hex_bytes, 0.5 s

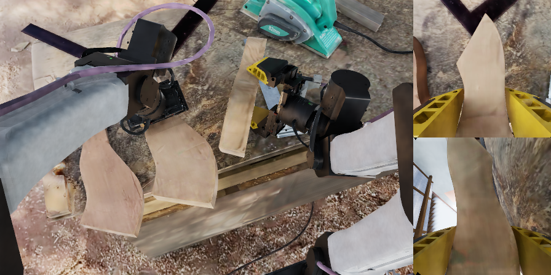R 92 477 372, -76 17 62, -4 95 -31, 85. L -90 517 349, 3 89 45, 92 -20 33, 62. Camera 595, 1 87 48, 100 -1 0

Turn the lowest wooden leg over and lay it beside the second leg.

80F7F97FB8027FD80087B73E81E94D8D5813855C67
